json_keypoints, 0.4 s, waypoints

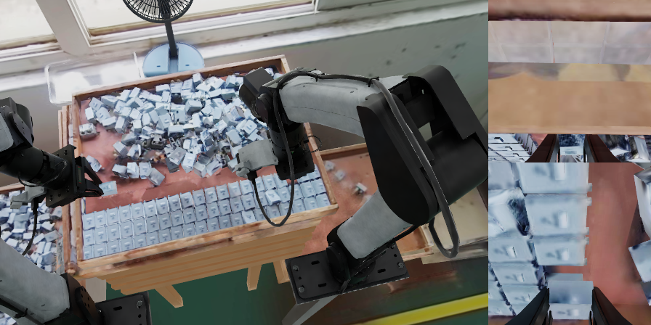R 205 -187 38, -2 -19 -98, 100 -2 -2, 29. L 253 199 31, 1 -44 -90, 100 3 -1, 19. Camera -116 -6 737, 45 -11 -88, -22 -97 1
{"right": {"points": [207.7, -164.2, 155.8, 181.1, -186.8, 38.5, 229.7, -187.6, 37.7]}, "left": {"points": [252.4, 252.0, 139.3, 272.6, 200.0, 31.3, 233.7, 198.9, 31.6]}}

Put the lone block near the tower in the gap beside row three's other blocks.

{"right": {"points": [206.3, -177.0, 160.1, 186.9, -183.3, 40.4, 224.4, -183.2, 40.2]}, "left": {"points": [252.9, 252.4, 131.5, 267.1, 199.3, 24.0, 240.4, 198.5, 24.2]}}
